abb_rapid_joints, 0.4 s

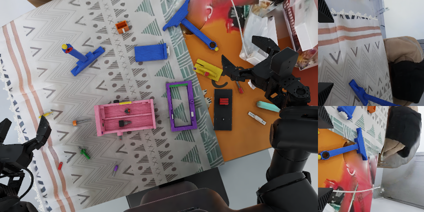R joints 27 -10 -35 -155 -6 68 42, 377 -349 139, 79 20 -58, 25 -97 0, 108. L joints 30 16 39 -150 13 64 -37, 369 356 122, 78 -18 -60, -23 -97 -2, 108. Camera 271 -55 808, -1 -1 -100, -31 -95 1
T_ROB_R: MoveAbsJ [27.2,-10.3,-35.0,-154.9,-6.0,68.2,41.9], vmax, fine, tool0;
T_ROB_R: g_MoveTo 107.8;
T_ROB_L: MoveAbsJ [29.8,15.6,38.6,-150.2,13.1,64.0,-36.8], vmax, fine, tool0;
T_ROB_L: g_MoveTo 107.8;

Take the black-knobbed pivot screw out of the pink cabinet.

T_ROB_R: MoveAbsJ [21.1,-12.4,-26.7,-162.5,-5.4,88.9,35.0], vmax, fine, tool0;
T_ROB_R: g_MoveTo 99.3;
